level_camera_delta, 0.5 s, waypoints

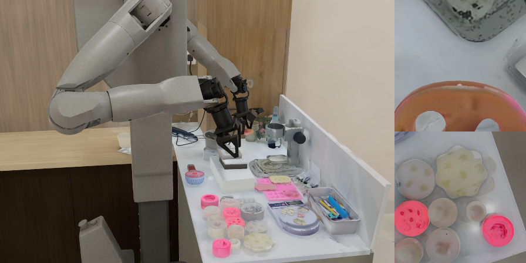R 126 572 1399, 41 91 -8, -19 0 -98, 89. L 231 758 2097, 18 97 -13, -59 0 -81, 69. Base. Camera 918, 0 34 94, 100 0 0

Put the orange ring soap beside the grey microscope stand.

R500500500500500500500 L528524544500494501494 B500500500
